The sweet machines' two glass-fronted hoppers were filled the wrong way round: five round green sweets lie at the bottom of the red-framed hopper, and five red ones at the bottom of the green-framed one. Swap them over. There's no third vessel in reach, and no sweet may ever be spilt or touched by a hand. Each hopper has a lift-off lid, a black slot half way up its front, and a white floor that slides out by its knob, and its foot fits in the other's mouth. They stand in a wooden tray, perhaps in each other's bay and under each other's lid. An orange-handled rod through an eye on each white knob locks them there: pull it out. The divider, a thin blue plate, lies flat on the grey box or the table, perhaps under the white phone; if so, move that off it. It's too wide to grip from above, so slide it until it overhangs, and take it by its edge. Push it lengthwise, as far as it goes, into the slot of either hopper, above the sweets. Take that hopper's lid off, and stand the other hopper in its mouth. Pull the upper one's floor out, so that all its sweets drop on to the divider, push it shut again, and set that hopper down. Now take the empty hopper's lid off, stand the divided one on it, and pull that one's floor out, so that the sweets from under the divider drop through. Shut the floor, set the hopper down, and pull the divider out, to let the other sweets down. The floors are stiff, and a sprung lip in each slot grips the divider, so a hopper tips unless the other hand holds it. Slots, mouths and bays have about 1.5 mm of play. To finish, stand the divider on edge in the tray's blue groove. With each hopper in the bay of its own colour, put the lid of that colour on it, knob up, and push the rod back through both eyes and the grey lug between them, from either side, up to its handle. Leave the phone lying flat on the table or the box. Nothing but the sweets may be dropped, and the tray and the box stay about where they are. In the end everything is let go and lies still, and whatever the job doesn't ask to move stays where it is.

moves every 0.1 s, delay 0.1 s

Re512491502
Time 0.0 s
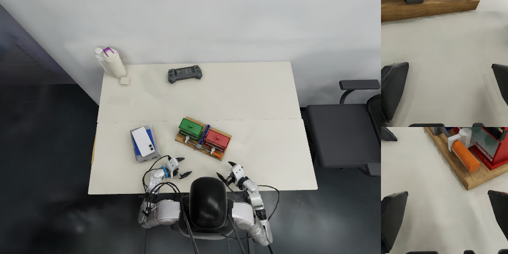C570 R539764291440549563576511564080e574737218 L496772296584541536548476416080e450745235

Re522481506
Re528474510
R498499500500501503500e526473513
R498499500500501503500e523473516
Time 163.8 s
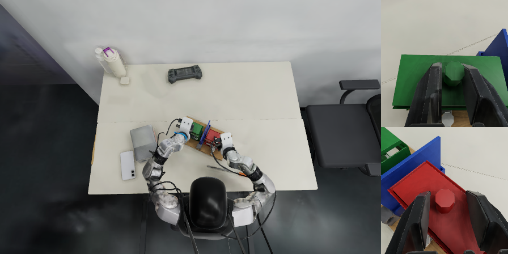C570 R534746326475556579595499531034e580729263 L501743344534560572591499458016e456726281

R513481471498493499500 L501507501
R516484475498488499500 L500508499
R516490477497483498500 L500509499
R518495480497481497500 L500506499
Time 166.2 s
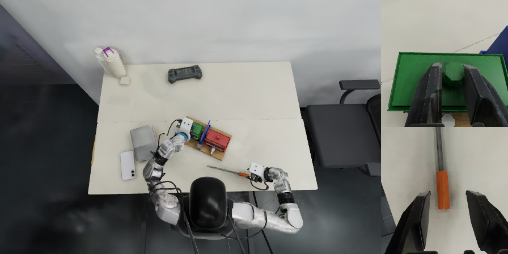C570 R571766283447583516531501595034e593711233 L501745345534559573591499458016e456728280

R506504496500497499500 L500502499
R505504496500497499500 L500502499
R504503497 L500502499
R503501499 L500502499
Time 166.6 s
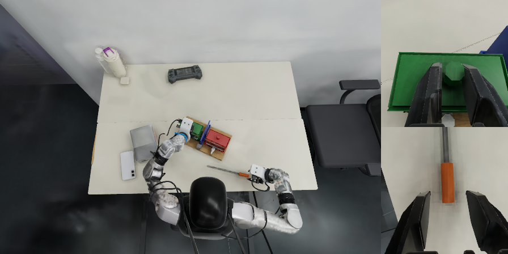C570 R572768281447584514528502596034e593712232 L501745345534559573591499458016e456728280

R502499501 L500502499
L500502499
L500502499
L500502499
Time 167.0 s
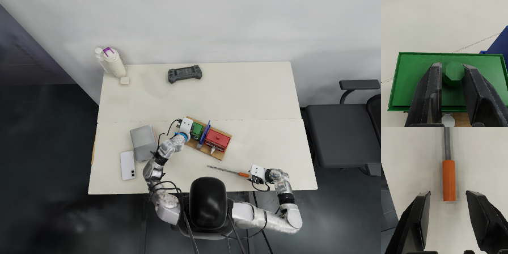C570 R572768281447584513528502596034e592712232 L501745345534559573591499458016e456728280

hold
hold
hold
R499506502 L500501499500500501521
R497513503 L500501499500500501521
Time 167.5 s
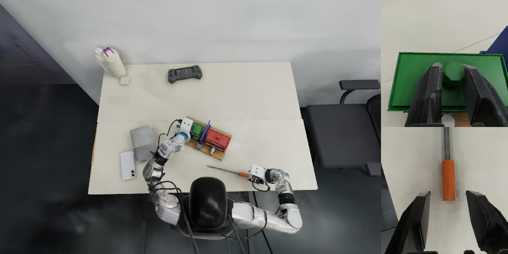C570 R572768281447584514527502596034e592713233 L501746344534559573591499458018e456728280

R492521502 L500500500500500500515
R489524500 L501498500
R489522499 L496490490
R491519499 L492482480
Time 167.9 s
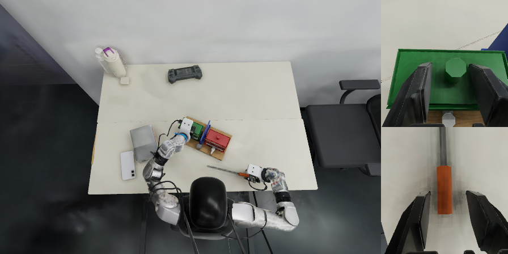C570 R569774283446583514527501596034e592717234 L501746344534560573591499458034e455728279

R495512498 L487475477501500499513
R498507498 L485468481502500498513
R501506496499501499465 L482469488502500498527
R501506495498501499465 L482473492502500498521
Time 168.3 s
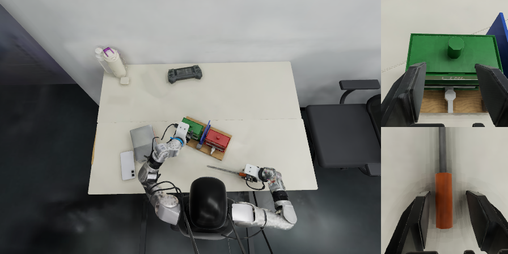C570 R567776284446583514526500597028e591719235 L495741336534561571591500458051e451727276

R501505497499502499479 L477472495502500499524
R502505497498502499485 L473469495502500498515
R502505497498502499485 L480474496502500498508
R502506497498502499485 L491482500502500497500
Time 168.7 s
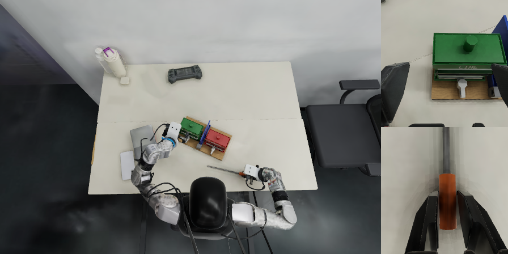C570 R567776284446583514525500597016e591719235 L486733334533562572591501458079e445722274

R501505497 L499489502502500498500
R501497497 L498491503
R501489497 L498492503502499499500
R504486500505504498490 L498492503502499498500
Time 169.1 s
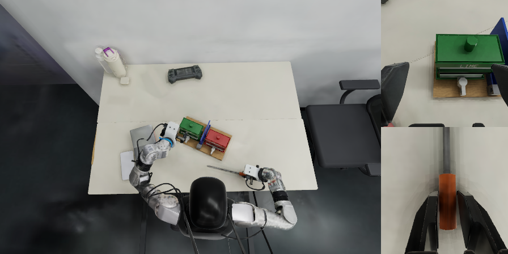C570 R568776283447584513526501597016e591718235 L486732333534561571590500457079e444720274

R504483506513504498490 L498492503502498499500
R506483508519504497490 L498492503503498499500
R509481511521504496490 L498492503502499498500
R512482511522504496490 L499492503502499498500
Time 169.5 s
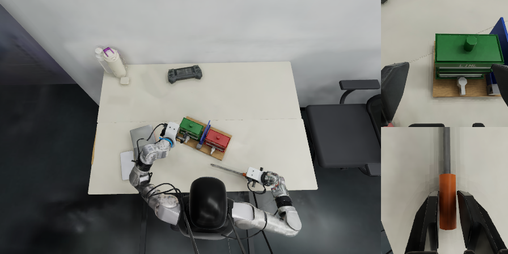C570 R571772282453584526532489594016e592713229 L486732333534562571590500457079e444720274

R515482511522504495490 L498492504502498499500
R514485511522505495490 L497492504502498499500
R513488510522504495490 L498492503502499499500
R507494511522504495490 L499493503
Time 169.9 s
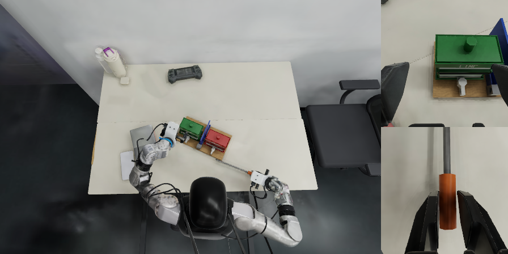C570 R577767285461578549536464586016e590712221 L486731333534561571590499457079e444720274

R503500511519504495490 L498493503
R500502507512503496490 L498493503503498499500
R495504503506501498490 L498493503503498499500
R492504502 L498492503502499499500
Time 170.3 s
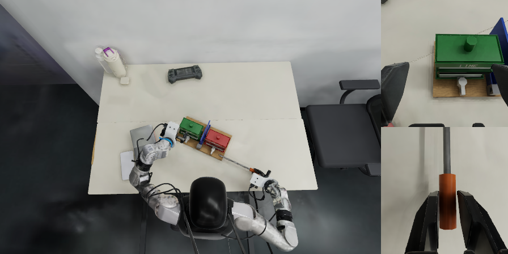C570 R579767288469569565537446575016e587716217 L486732333534562571590499457079e444720274

R491505502 L498492504
R491505502 L498492504
R491505502501500501490 L498493503502498499500
R493503501 L498493503502498499500
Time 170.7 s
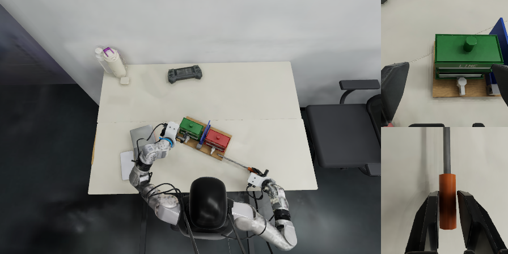C570 R577768289470569566536444575016e587717218 L486731333534562571590499457079e444720274

R496502499 L498493503503499498500
R497501498 L499493503502499498500
R497500499 L498492503503499499500
R497500499 L498491504503499499500
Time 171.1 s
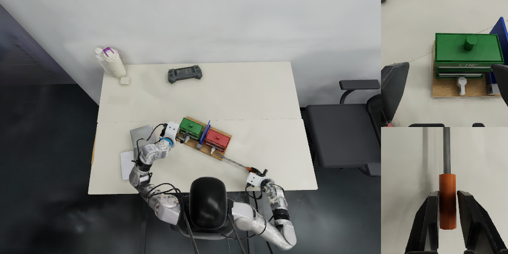C570 R576769290470568567536444574016e587718218 L486732333534562571590499457079e444721273

R497500499 L498492503503499499500
R497500499 L498492503503498499500
R497500499 L498492503502498499500
R498501499 L498492503
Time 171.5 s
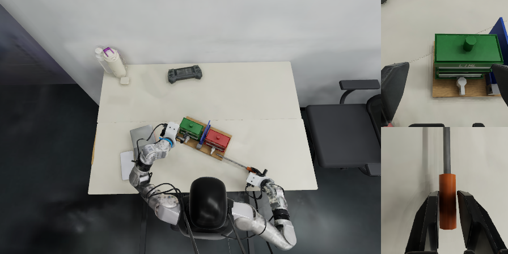C570 R576769290469568567536444574016e587718218 L486732333534561571590499457079e444721273

L499492503
L499493503
L499493503
L499493503
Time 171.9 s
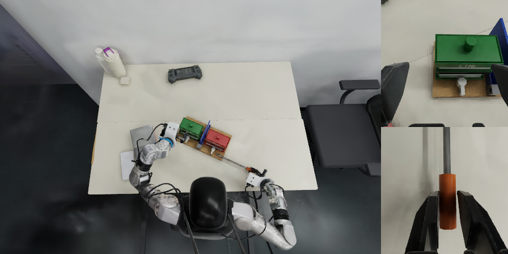C570 R576769290469568567537444574016e587718218 L486731333534561571590499457079e444720274

L499493503
L499493503
L499493503
L499492503
L499492503
L499493503
L498493503
L498493503
L498493503
L498493503
L498493503
L498493503
R497499501 L498493503
R495498503 L498493503
R493498504 L498493503
R495499503 L498493503
R494499503 L498493503
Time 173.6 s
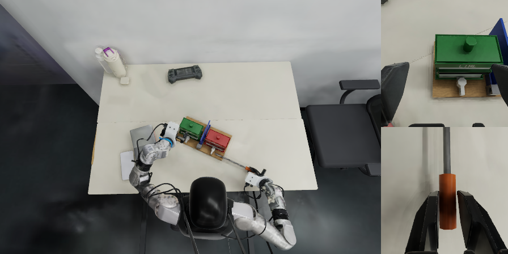C570 R574769290469568567537444574016e587718218 L486731333534561571590499457079e444720274

R493499504 L498493503
R492499505 L498493503
R492499504 L498493503
R492500503 L498493503
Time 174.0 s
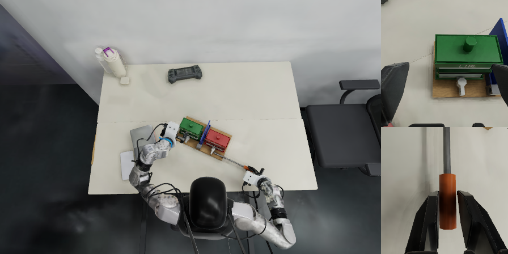C570 R572769291469568567538444574016e587719219 L486731333534561571590499457079e444720274

R492500504 L498493503
R492500504 L499494503
R494500504 L499494503
R494499504 L499494503
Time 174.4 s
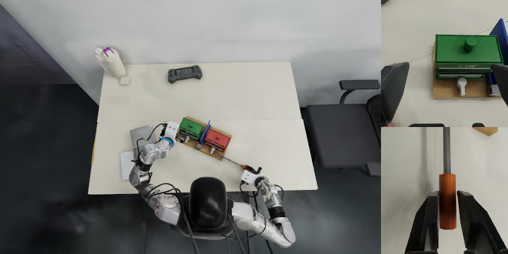C570 R569769293468568567538445574016e587719220 L486731333534561571590499457079e444720274

R494499504 L499494503
R493500504 L499494503
R493500505 L499494503
R493500505 L499495502
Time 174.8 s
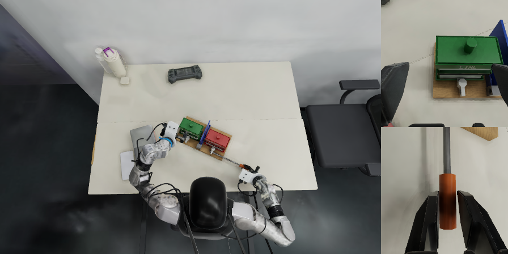C570 R567769294468568566538445574016e587720221 L486731334534561571590499457079e444720274

R493500504 L499496502
R493500504 L499496501
R494500503 L499496502
R494500503 L499496502
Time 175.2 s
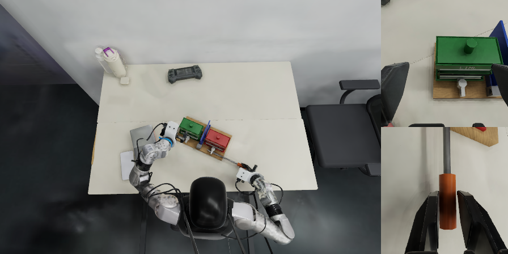C570 R564769295468568566538445574016e588721222 L486731334534561572590499457079e444720274

R493500504 L499496501
R493500504 L499496501
R493500504 L499496501
R493500504 L499496501
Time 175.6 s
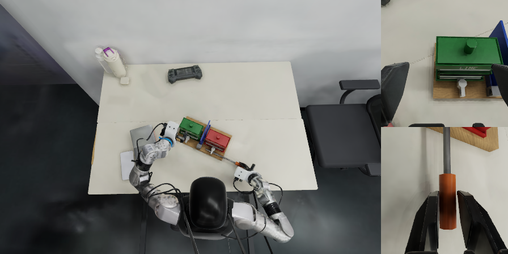C570 R562769296468568566538445574016e588722224 L486731334534561572591499458079e444720274

R492500504 L499496501
R492500504 L500497501
R494500503 L500497501
R494500503 L500498501
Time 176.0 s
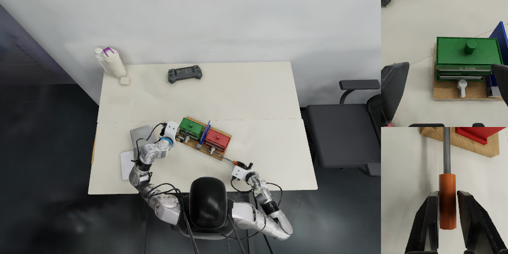C570 R559769298468568566538445574016e588724226 L485730334534561572591499458079e444720274

R494500504 L500498501
R493499504 L500498501
R493499504 L500498501
R493500504 L500498501
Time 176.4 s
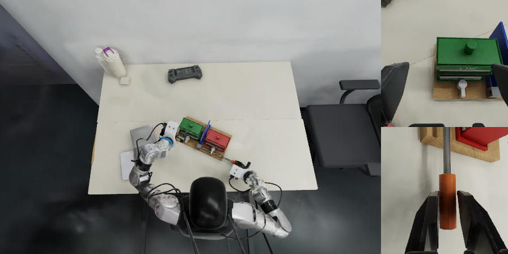C570 R557769299468568566538445575016e587725227 L486730334534560572591499458079e444720274

R492500504 L499498501
R492500504 L500498501
R494499503 L499498501
R494500503 L499498501
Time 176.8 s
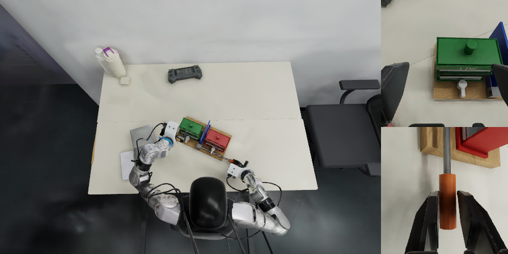C570 R554769300468568566538445574016e587727230 L486730334534560572591499458079e444720274

R493499504 L499498501
R492500504 L499498501
R492500504 L499498501
R492499504 L499498501
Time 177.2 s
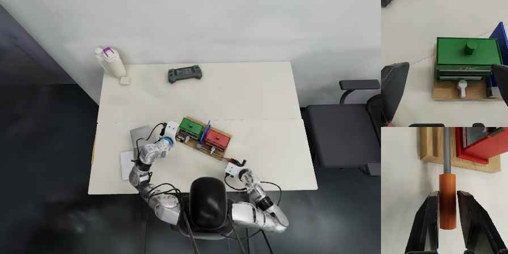C570 R551769301468568566538445575016e587729232 L486730334534560572591499458079e444720274

R492499503 L499498501
R492499503 L499498501
R493499503 L499498501
R493499503
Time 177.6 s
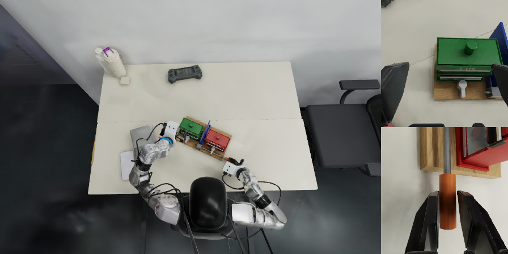C570 R549769303468568566538445574016e586730234 L485730334534560572591499458079e444720274

R493499504
R492499504
R492500504
R492500503
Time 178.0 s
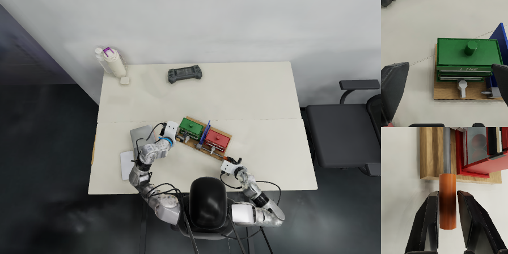C570 R546769304468568566538445575016e585732237 L485730334534560572591499458079e444720274

R492499503
R492499503
R493499503
R493500503
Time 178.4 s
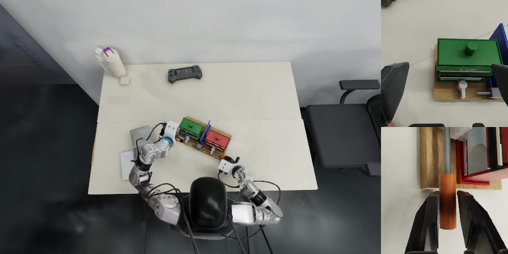C570 R544769305468568566538445574016e584734239 L485730334534560572591499458079e444720274

R493500503
R492499504
R492499504
R492500503
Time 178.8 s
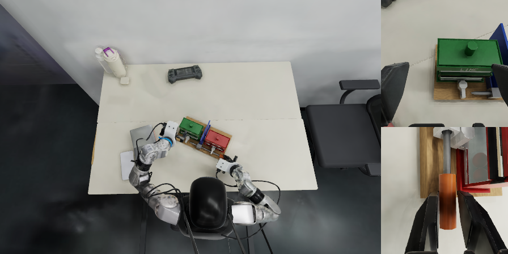C570 R541769306468568566537445575016e583735241 L485730334534560572591499458079e444720274

R500500500500500500490
R500500500
hold
hold
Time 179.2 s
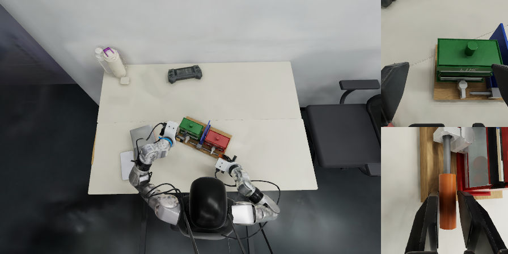C570 R540769307468568566538445574016e582735242 L485730334534560572591499458079e444720274

hold
hold
hold
hold
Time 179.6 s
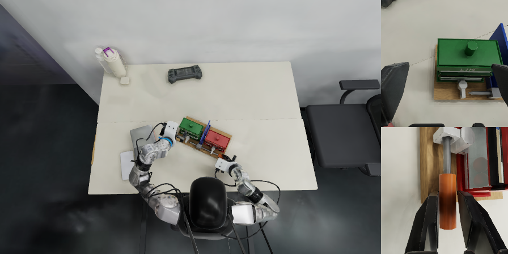C570 R540769307468568566538445575016e582736243 L485730334534560572591499458079e444720274

hold
R500498500500500499490
R500497500499500498490
R500496500499500497490
R499496499
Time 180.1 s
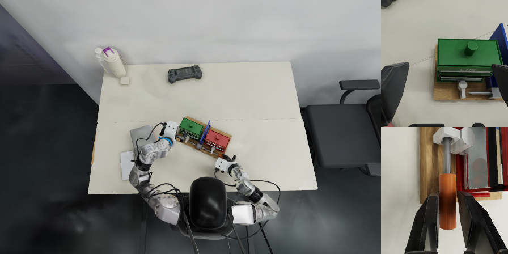C570 R540769307469569565537445575016e582736244 L485730334534560572591499458079e444720274

R497497500
R495498502
R494499503
R493499503
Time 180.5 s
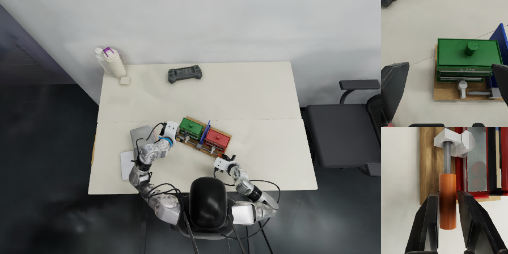C570 R539768307471570565536445575016e582736246 L485730334534560572591499458079e444720274

R492499503
R493499503
R494499503
R493499503
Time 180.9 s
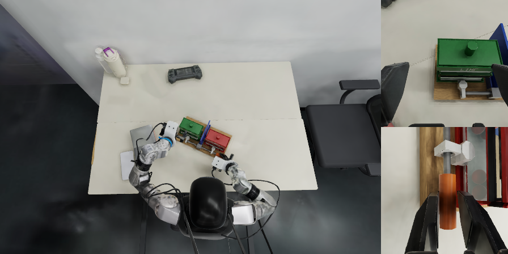C570 R537768308471570565536445575016e580737248 L485730334534560572591499458079e444720274

R493499503
R493500503
R492499504
R493499503
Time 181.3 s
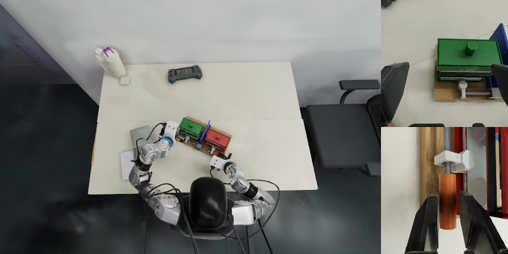C570 R535768309471570565536445575016e579738251 L485730334534560572591499458079e444720274

R494500503
R493499503
R493499503
R493499503
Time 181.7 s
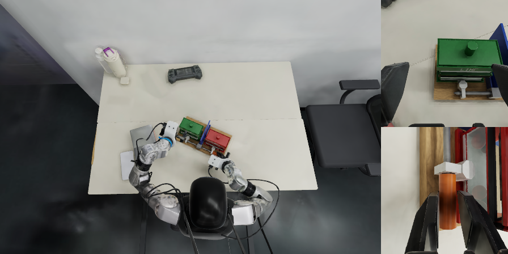C570 R533768310471570565536445575016e577738253 L485730334534560572591499458079e444720274

R500500500500500500490
R500500500
hold
hold
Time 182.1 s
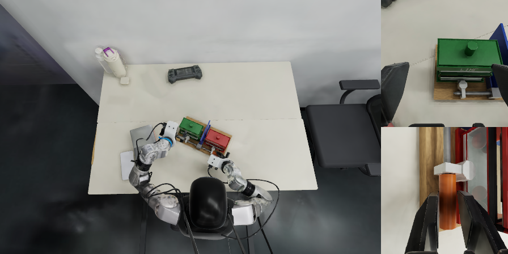C570 R533768310472570565536445575016e577738253 L485730334534560572591499458079e444720274

hold
R499499500500500500514
R499499500500500500511
R499499500500500500508
hold
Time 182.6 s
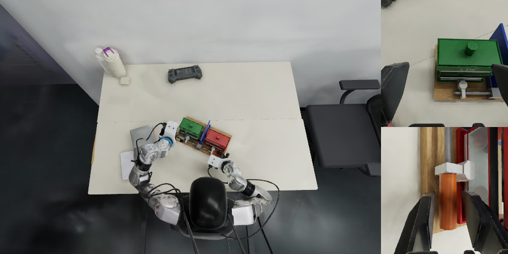C570 R533768310472571565536446576026e577739254 L485730334534560572591499458079e444720274

R499498501
hold
R503491492
R507483484
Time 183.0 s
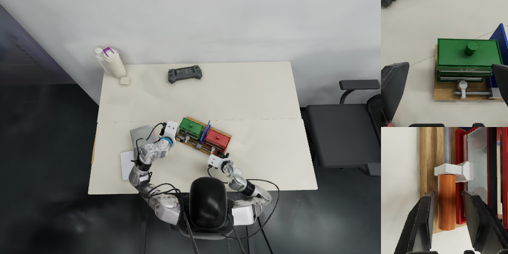C570 R533768310472571565536445576026e577738253 L485730334534560572591499458079e444720274

R511479481500500500508
R512479482501500501508
R515484485501500501521
R517488488501500500518
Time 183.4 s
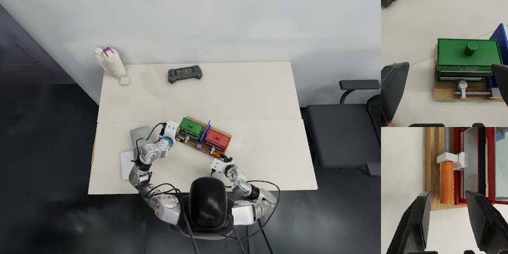C570 R536762303471571564536446576037e580737249 L485730334534560572591499458079e444720274

R518487490502500500526e483523455
R519482493505500500518e476527454
R520483498507502497510
R521486499505500494514
